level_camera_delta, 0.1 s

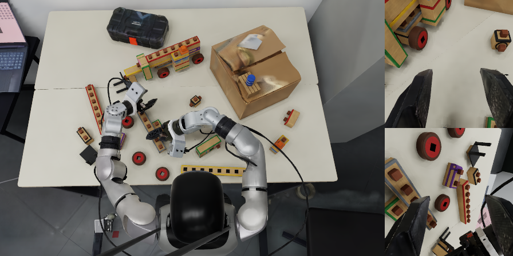R -137 891 264, -75 64 -12, -63 -76 -13, 55. L -168 921 438, 61 49 62, 72 0 -70, 47. Camera 1034, -1 95 32, 100 1 0

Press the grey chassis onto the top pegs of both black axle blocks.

R501507508517498487501 L500500500500500500502
